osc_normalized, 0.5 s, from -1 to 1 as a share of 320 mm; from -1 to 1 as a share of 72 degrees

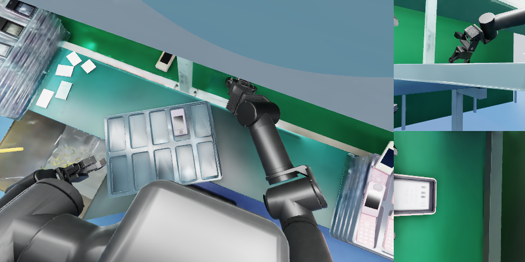R 590 -8 15, 64 1 -77, 0 -100 -1, 84. L 98 392 19, 78 -63 0, 0 0 -100, 84. Camera 162 23 850, 20 8 -98, 36 -93 0

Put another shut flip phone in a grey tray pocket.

[0.018, 0.002, -0.032, -0.005, -0.003, -0.005, 0.40, 0.000, 0.000, 0.000, 0.000, 0.000, 0.000, -0.60]
